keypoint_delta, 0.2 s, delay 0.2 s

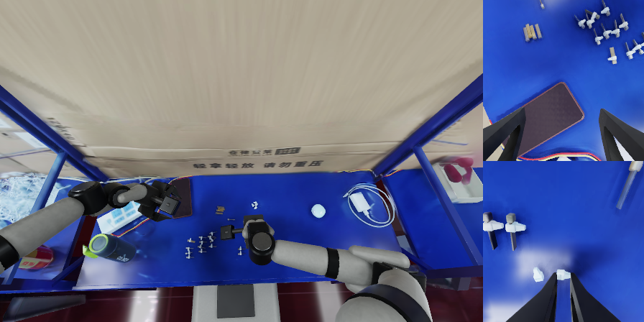R 52 786 154, 1 100 -1, -8 1 100, 11. L -213 675 224, 47 88 -2, -38 18 -91, 65. Camera 800, 1 86 51, 100 -1 0

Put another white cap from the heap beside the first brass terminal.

R499500500498501507498500498 L500500500498501496502499504
